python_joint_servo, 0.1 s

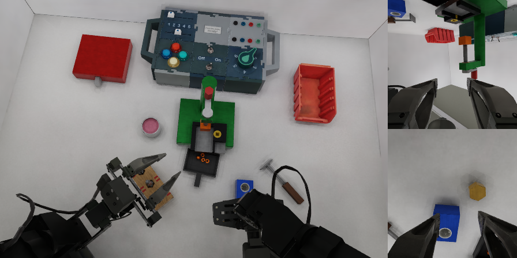R joints 48 4 51 -2 35 -137, 169 -110 78, 0 0 -100, -13 99 0, 45. L joints -38 4 77 8 -69 2, 245 69 187, 68 -70 -21, 73 69 5, 45. Camera 154 16 774, 29 1 -96, 9 -100 1
right.servo_j([0.834, 0.073, 0.890, -0.034, 0.615, -2.398])
right.gripper.move(0.045)
left.servo_j([-0.668, 0.066, 1.353, 0.143, -1.212, 0.037])
left.gripper.move(0.045)

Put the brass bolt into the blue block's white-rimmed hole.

right.servo_j([0.956, 0.145, 0.856, -0.035, 0.580, -2.392])
right.gripper.move(0.044)
left.servo_j([-0.568, -0.001, 1.376, 0.102, -1.169, 0.025])
left.gripper.move(0.046)
